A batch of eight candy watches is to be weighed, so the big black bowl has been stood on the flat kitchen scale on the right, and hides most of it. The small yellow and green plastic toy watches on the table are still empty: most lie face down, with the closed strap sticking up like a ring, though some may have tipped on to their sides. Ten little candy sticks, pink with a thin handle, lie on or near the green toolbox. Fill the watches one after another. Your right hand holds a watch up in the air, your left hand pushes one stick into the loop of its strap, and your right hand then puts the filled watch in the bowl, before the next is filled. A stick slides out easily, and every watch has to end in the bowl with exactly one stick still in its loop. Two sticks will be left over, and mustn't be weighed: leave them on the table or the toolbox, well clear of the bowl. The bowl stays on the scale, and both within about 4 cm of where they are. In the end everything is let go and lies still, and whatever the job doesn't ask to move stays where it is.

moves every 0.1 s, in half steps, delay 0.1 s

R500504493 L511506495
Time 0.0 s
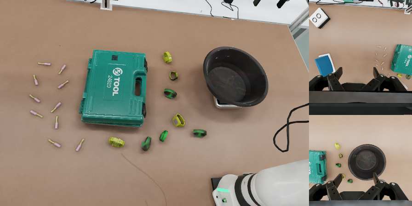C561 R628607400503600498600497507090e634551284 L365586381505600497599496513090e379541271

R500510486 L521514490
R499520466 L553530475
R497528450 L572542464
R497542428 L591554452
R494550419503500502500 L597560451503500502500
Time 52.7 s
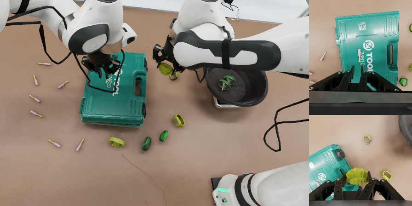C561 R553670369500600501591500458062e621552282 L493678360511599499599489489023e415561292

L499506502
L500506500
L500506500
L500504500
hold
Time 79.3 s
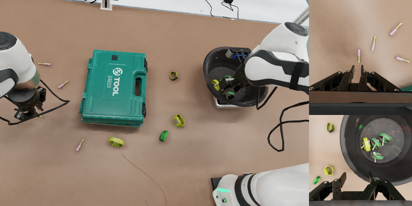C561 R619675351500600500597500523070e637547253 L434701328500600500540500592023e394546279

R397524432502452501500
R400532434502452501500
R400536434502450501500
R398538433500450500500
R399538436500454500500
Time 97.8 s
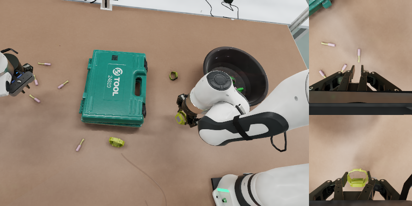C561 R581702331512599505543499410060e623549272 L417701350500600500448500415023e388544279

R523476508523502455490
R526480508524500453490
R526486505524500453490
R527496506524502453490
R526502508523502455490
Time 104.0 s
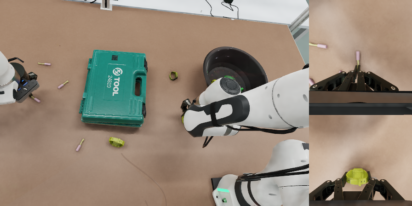C561 R588712331501600500551500414061e612552273 L417713350500600500447500415006e390551290

R500490500 L500488500
R500482500 L500472500
R498458496 L518444498501494496494
R499442497 L534424492498486492494
R488420511500492500490e714496517 L574424479497474483494
R479400525502484501490e710504502 L598432476497462476494
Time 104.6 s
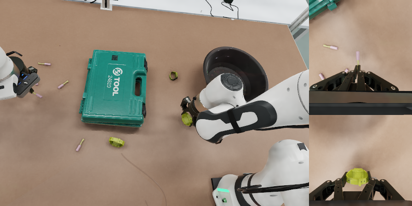C561 R586707331500600499552499415061e625550274 L423702350505600501455503411006e389546282

R464384551506472499490e668510496 L620444471492454468494
R455384568508466496490e608512497 L617448472490450465494
R446412563503466495490 L621448477485446461494
R430452540498462496490 L622448475482444459494
R426450550498462499490 L622448475475444457494
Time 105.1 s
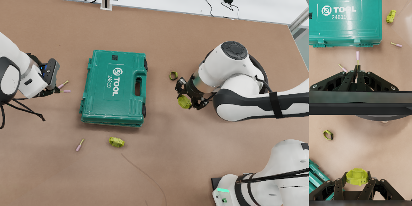C561 R574684342500600501573501432061e650551276 L454688344534594501502500400006e393542272

R438440557497462501490 L622448475471442457494
R440444551497466501490 L624450476465444455494
R438450547498470499490e413492490 L622452478462446453494
R445456540498476499490e402492478 L621452479454450453494
R457464536498484499490 L622450478453454455494
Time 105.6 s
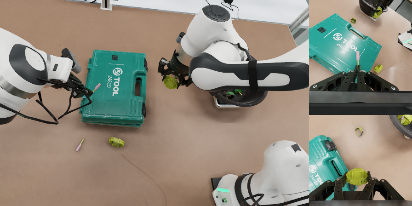C561 R557669355500600501591501458061e634550278 L486675338569573501545459421006e395544274

R474478521498490499490 L625450482452460456494
R482484512 L624456483451464458494
R493496503 L626462490450470460494
L626466497452474461494
L631474505455482466494
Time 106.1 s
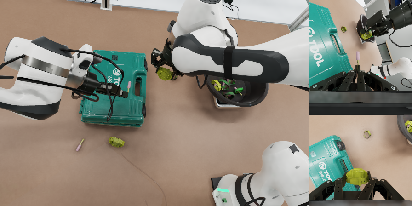C561 R551665360501600501593500464061e619550272 L519663335591541501540414469005e396552288

L631478512459486471494
L615492521469490477494
L602500524479492484494
L569502519490496493494
L547498516
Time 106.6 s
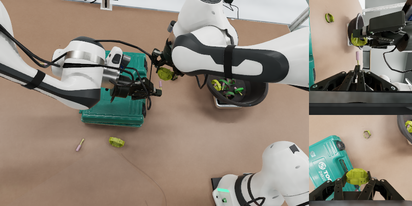C561 R551665360500600501593500464061e619550272 L548662339598521502521402501005e404570306

L518494505
L507494500
L502496497
L502492497
L502492497
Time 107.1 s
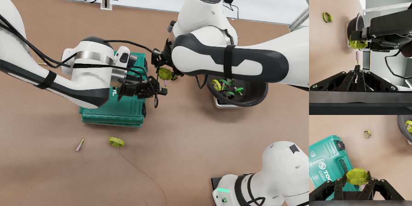C561 R551665360500600501593500464061e619550272 L551662340598522502522402501005e407573307

L502492497
L501494498
L501496498
hold
hold
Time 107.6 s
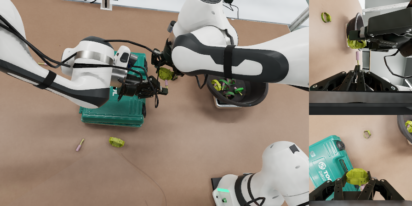C561 R551665360500600501593500464061e619550272 L552661340598521502521402501005e407573307

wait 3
L499502509
L499502516
L499502531
L500502536
L501504539
L500502536
L502504530
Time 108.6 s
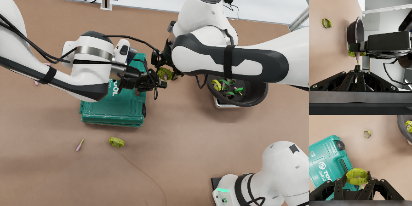C561 R551665360500600501593500464061e619550272 L551661348598521502521402501005e407575309

L502504526
L503508517
L502506511
L501508506500500500517
L502510504500500500517
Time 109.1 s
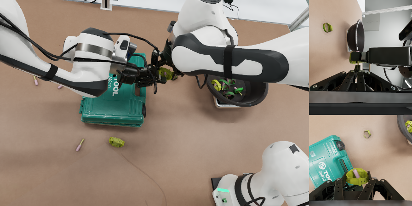C561 R551665360500600501593500464061e619550272 L551662352598521502521402501006e407577310

L503508502500500500517
L503504502501500498507
hold
hold
hold
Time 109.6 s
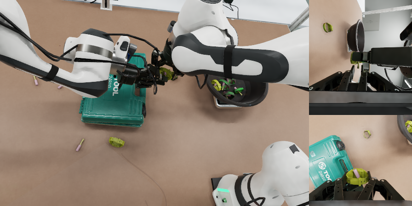C561 R551665360500600501593500464061e619550272 L551663352598521502521402501023e407577310

hold
L494500498
L487498491
R511500502 L471492479
R521502504 L458488470
R550504511499504502490 L453486469499502512500
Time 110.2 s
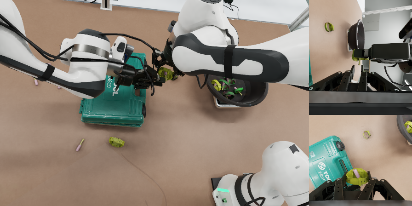C561 R552665360501600501593499464061e622550273 L548663350598521503521402501023e406575309

R570506517499506502490 L456488476498502521500
R596510525501508503490 L458486480498500532500
R607510527502512501490 L454488479499500538500
R612510526503514499490 L453490481500500540500
R611510528503514499490e555504486 L457488486500502540500
